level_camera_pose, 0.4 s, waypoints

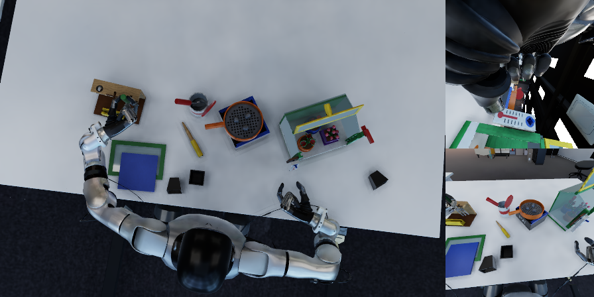R 198 1399 97, -10 -7 99, 99 -3 10, 36, tips -13 -72 135, -13 -121 132, 0 -81 80, 14 -82 76, 29 -85 72. L -277 1312 339, 5 -24 97, 100 1 -5, 14, tips -5 78 131, -9 106 130, -1 80 80, 14 84 74, 31 84 74. Camera 1461, 0 99 15, 100 0 0
R549850274490493599599497510036t500500500i500500500m500500500r500500500l500500500 L431828335505476597600501495014t500500500i500500500m500500500r500500500l500500500

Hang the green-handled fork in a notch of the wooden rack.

R549850274490494599599496510040t500499500i500501500 L432829337505477597600501495000
